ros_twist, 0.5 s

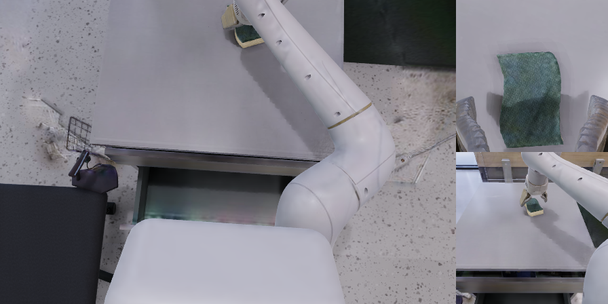R 683 -29 43, 33 10 -94, 28 -96 0, 114. Camera 154 -5 917, 21 1 -98, 5 -100 0

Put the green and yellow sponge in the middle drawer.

twist: {linear: {x: 0.009, y: 0.002, z: -0.035}, angular: {x: 0.00, y: 0.00, z: 0.00}}
gripper: {position: 0.114}
